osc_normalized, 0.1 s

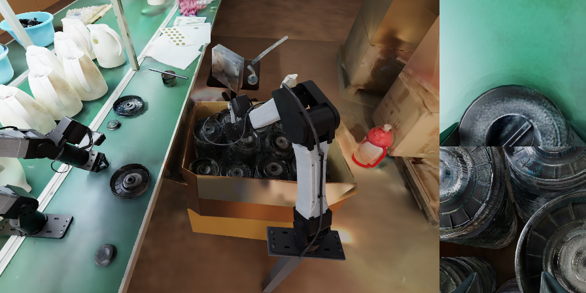R 428 -181 -1, 54 27 -79, 35 -93 -9, 38. L 230 300 18, 44 -10 -89, -23 -97 0, 58. Camera -230 -170 672, 65 4 -76, 6 -100 0

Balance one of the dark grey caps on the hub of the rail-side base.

[0.000, 0.000, 0.000, 0.000, 0.000, 0.000, 0.24, -0.015, 0.015, 0.131, 0.016, 0.032, -0.004, 0.28]
